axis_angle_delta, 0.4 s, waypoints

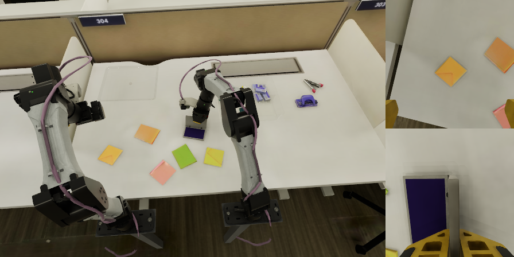R 403 -63 48, -16 30 -94, 94 -26 -24, 6. L 277 323 284, 40 10 -91, 24 -97 -1, 94. Camera -166 -19 870, 54 -2 -84, -7 -100 -2

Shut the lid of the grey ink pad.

right position: 1.2 0.3 2.2; rotation: -0.21 -0.97 -0.07 20.1; gripper: 0.0
left position: 0.0 0.0 0.0; gripper: 9.4
